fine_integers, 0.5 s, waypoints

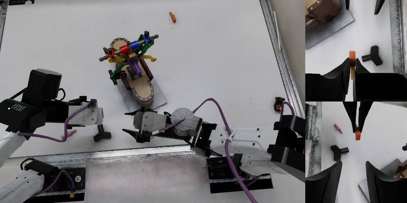R 149 46 130, 23 97 -11, 95 -20 25, 44. L 176 139 131, 7 -73 -68, -98 9 -20, 10. Camera -30 -28 804, 33 -1 -94, -7 -100 -1
14862,4621,13049,-13555,-13839,-14898,4397,17583,13932,13055,16296,-19355,9089,1038

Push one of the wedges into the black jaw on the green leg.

14687,5622,14877,-12992,-13491,-15161,4500,16309,11771,15371,13515,-19968,10051,0
